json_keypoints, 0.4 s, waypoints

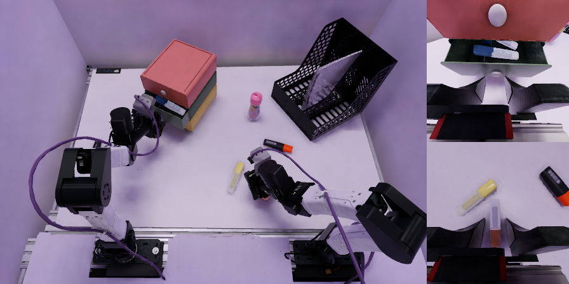R 226 -103 23, 64 38 -67, 52 -86 1, 50. L 433 238 99, 84 -43 -31, -45 -89 3, 45. Camera -171 25 972, 50 2 -86, 1 -100 -1
{"right": {"points": [149.0, -149.3, 103.3, 207.8, -73.4, 23.2, 244.2, -133.5, 23.7]}, "left": {"points": [331.8, 290.0, 136.9, 418.6, 208.8, 100.3, 447.9, 267.1, 98.5]}}

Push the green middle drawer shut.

{"right": {"points": [148.7, -149.8, 102.1, 207.5, -73.5, 22.4, 243.9, -133.5, 22.7]}, "left": {"points": [371.2, 270.0, 148.6, 457.7, 185.4, 119.5, 489.1, 243.1, 119.3]}}
